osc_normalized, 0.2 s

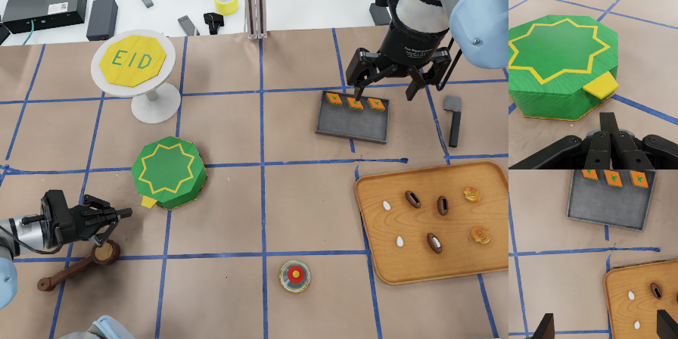R 539 -230 296, -4 3 -100, -3 -100 -3, 87. L 406 319 67, 38 -72 -58, -88 -47 0, 1. Camera 180 -19 796, 41 4 -91, -2 -100 -5

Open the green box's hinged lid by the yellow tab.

[0.000, 0.000, 0.000, 0.000, 0.000, 0.000, -0.99, -0.002, -0.001, -0.001, -0.002, 0.004, -0.001, 0.99]
